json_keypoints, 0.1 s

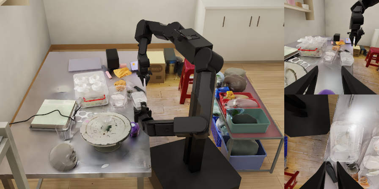R 199 -254 140, 1 15 -99, 100 -9 0, 19. L 366 77 211, -1 -100 3, -100 1 0, 42. Camera 835 1418 1278, -29 -77 -56, -94 35 0
{"right": {"points": [198.1, -271.8, 258.6, 179.5, -252.4, 140.0, 218.8, -256.1, 139.8]}, "left": {"points": [366.8, 196.7, 207.7, 334.6, 77.0, 210.6, 397.0, 76.4, 210.7]}}

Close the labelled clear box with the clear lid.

{"right": {"points": [199.1, -273.3, 264.8, 181.5, -253.4, 146.0, 221.2, -257.3, 146.2]}, "left": {"points": [366.7, 196.4, 207.8, 334.2, 76.7, 210.8, 397.3, 76.2, 210.9]}}
